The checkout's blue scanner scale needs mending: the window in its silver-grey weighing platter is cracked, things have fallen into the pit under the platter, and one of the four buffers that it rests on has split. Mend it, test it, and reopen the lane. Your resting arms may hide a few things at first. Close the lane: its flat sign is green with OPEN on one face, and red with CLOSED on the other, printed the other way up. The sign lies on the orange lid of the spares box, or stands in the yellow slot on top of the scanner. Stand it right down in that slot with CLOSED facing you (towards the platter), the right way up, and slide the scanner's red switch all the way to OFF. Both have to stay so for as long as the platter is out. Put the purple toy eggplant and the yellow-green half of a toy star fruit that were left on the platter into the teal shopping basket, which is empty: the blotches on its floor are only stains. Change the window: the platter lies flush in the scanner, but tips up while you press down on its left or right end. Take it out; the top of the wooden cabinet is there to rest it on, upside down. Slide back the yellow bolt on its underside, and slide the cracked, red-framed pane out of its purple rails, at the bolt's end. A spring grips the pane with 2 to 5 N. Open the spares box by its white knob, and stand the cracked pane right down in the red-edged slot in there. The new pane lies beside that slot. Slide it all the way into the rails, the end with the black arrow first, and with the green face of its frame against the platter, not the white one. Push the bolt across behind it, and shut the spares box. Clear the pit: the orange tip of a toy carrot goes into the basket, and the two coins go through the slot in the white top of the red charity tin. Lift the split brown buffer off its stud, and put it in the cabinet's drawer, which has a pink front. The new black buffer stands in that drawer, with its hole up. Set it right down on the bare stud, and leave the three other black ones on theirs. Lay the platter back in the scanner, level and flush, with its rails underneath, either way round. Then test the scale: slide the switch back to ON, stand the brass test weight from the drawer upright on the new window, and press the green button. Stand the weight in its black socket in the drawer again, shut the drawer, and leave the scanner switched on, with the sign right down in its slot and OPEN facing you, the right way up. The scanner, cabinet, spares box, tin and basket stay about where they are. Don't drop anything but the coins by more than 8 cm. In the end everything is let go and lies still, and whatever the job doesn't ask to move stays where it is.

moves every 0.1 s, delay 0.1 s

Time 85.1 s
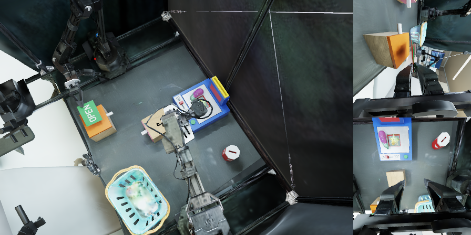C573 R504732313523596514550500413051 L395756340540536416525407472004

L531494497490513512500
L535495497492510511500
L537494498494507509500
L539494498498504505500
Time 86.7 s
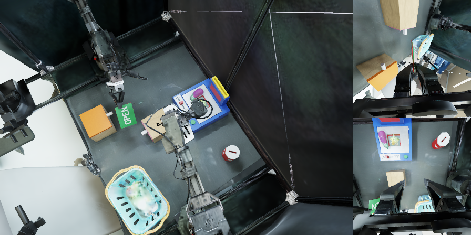C573 R504732313523596514550500413051 L440748336523561424544424453004

L531493496521503496500
L530493497521502494500
L529493498521501493500
L527492497520501492500
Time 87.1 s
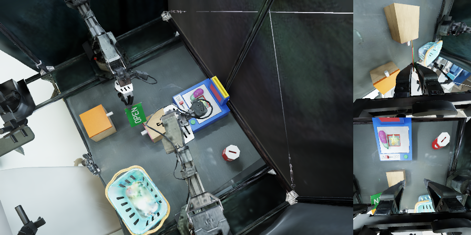C573 R504732313523596514550500413051 L451748335525580445539440431004

L526493497520500492500
L523493496520499491500
L521494496519498490500
L521493496519498489500
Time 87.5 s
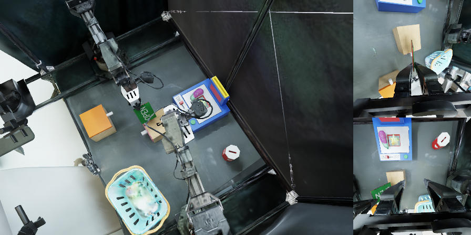C573 R504732313523596514550500413051 L460749335534588467535456418004

L520494496518497489500
L521493497518496488500
L520493497517495487500
L519493497517494486500
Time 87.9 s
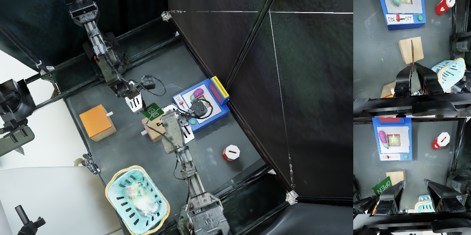C573 R504732313523596514550500413051 L467749335546588490535472411004

L518494497516493486500
L517494498516493486500
L516495497515493485500
L516495498515493484500
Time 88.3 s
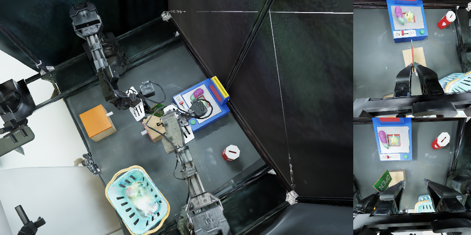C573 R504732313523596514550500413051 L473750335558581509538483409004

L514495497514493484500
L513495498514493484500
R496502507 L511497499514494483500
R492503515 L509498498513494483500
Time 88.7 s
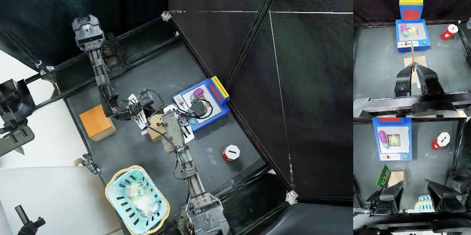C573 R504732313523596514550500413051 L479753335571564531544495410004

R486505526 L507498498512495484500
R481505532 L505497498510496486500
R480505531 L504495499508496488500
R479504528 L502494498505497491500
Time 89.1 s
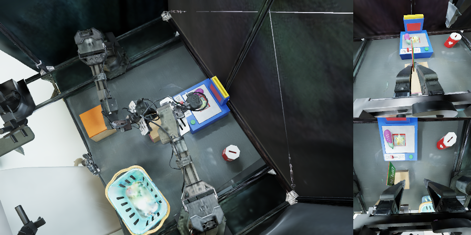C573 R500734321523596513550500413051 L481755335577548542548501412004

R481503524 L501492498502498493500
R484502520 L500492498500499495500
R486501517 L499490498499499496500
R489501514 L499491498499499496500
